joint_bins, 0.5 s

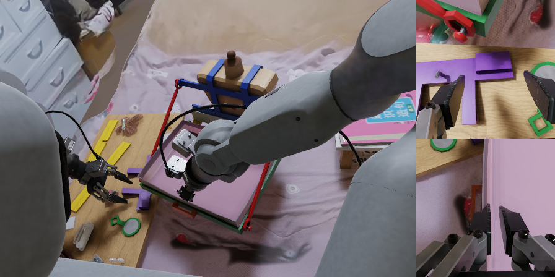R joints -127 -69 78 113 111 -21 5, 383 98 168, 13 47 -87, 94 -33 -4, 13. L joints 121 25 -51 -89 -55 -11 48, 418 308 108, 8 -55 -83, -99 -13 0, 61. Camera 1 -193 860, 61 29 -74, 19 -96 -22

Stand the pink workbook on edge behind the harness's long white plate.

156 141 117 151 71 125 102 46 128 128 128 128 128 128 128 155
